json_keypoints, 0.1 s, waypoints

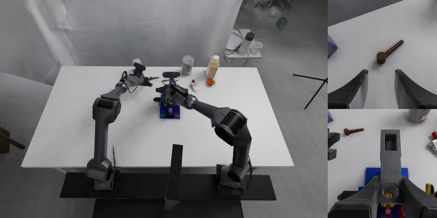R 419 -24 173, 70 -3 -72, -5 -100 0, 24. L 587 127 57, 66 -39 -64, -51 -86 -1, 29. Camera -173 38 927, 52 -2 -85, -1 -100 2
{"right": {"points": [335.4, -20.0, 258.9, 419.9, -2.1, 172.8, 417.9, -45.9, 172.9]}, "left": {"points": [508.1, 173.6, 134.1, 575.0, 106.0, 57.0, 599.9, 147.6, 57.4]}}

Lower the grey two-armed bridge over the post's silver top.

{"right": {"points": [336.7, -19.8, 240.5, 419.7, -3.5, 152.8, 417.7, -45.7, 153.3]}, "left": {"points": [509.3, 174.5, 134.6, 576.0, 107.3, 57.1, 600.7, 148.1, 57.7]}}
